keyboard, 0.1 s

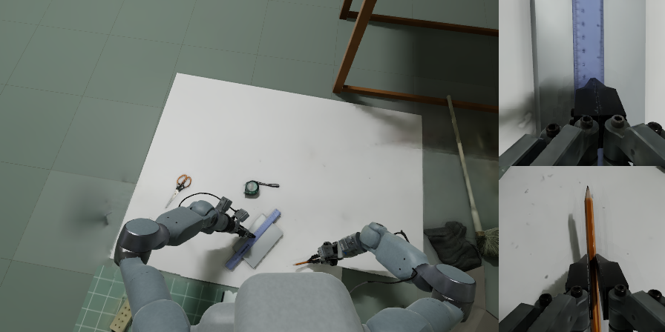R 243 1459 238, -66 73 -16, -23 0 97, 7. L 23 1466 339, 64 76 -10, 60 -58 -55, 0. Camera 1489, 0 91 41, 100 0 0

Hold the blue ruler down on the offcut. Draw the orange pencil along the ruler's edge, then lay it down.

R> a3 e4 j2 x7
